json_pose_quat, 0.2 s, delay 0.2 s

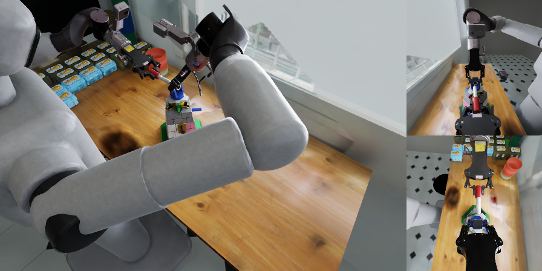R 409 16 279, -8 57 -82, 99 14 0, 42. L 399 123 277, 12 -91 -39, -99 -13 0, 22. Camera 49 -447 735, 45 43 -78, 69 -73 0
{"right": {"position": [0.409, 0.016, 0.279], "rotation": [0.227, -0.625, -0.720, -0.199], "gripper": 0.042}, "left": {"position": [0.399, 0.123, 0.277], "rotation": [0.365, 0.628, -0.547, 0.415], "gripper": 0.022}}

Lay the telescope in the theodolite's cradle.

{"right": {"rotation": [0.226, -0.626, -0.720, -0.199], "gripper": 0.000}, "left": {"position": [0.396, 0.115, 0.277], "rotation": [0.372, 0.624, -0.539, 0.427], "gripper": 0.000}}
